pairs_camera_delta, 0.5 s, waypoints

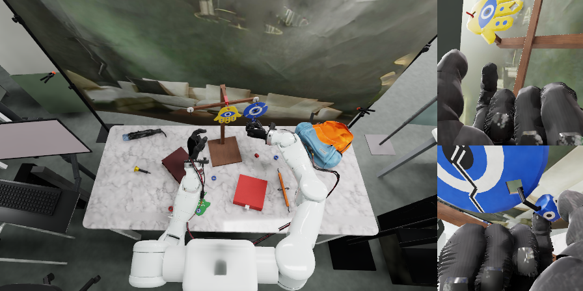R 190 -132 1250, 7 -73 68, 100 7 -3, 18, tips -19 -152 179, -16 -168 173, -14 -128 91, -2 -131 77, 6 -133 70. L -64 -51 1049, 61 -50 -62, -17 -84 51, 23, tips -32 148 194, -14 167 190, -29 126 96, -17 127 82, -2 122 75. Camera 1291, -1 -49 -87

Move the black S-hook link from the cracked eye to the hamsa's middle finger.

R: position x=+0 y=+0 z=-9 rotation rx=-0.1 ry=+0.1 rz=+0.0 grip=-9 thumb thumb_x=+0 thumb_y=+0 thumb_z=+0 index index_x=+0 index_y=+0 index_z=+0 | L: position x=-1 y=+1 z=-1 rotation rx=+0.4 ry=-0.1 rz=+0.2 grip=+3 thumb thumb_x=+1 thumb_y=+1 thumb_z=+0 index index_x=+0 index_y=+0 index_z=+0
